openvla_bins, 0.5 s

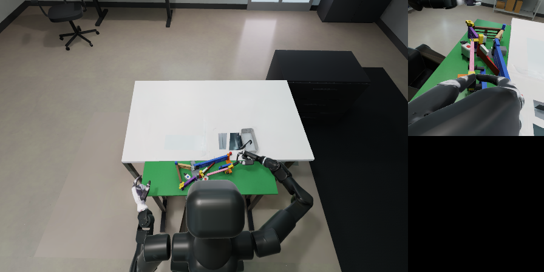R 197 152 1233, -88 43 21, -30 -84 46, 0, tips 3 99 163, 2 123 181, -10 96 122, -27 101 119, -48 106 117. L -330 241 1138, 46 -88 10, -86 -41 31, 55, tips -5 91 166, -4 161 173, 7 110 114, 24 113 115, 42 111 114. Camera 1249, 1 -56 -83

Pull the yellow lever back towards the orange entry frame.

122 139 116 210 152 120 0 128 128 128 128 128 128 128 128 128 128 128 128 128 128 128 128 128 128 128 128 128 152 128 128 128 128 128 128 128 128 128 128 128 128 128 128 128
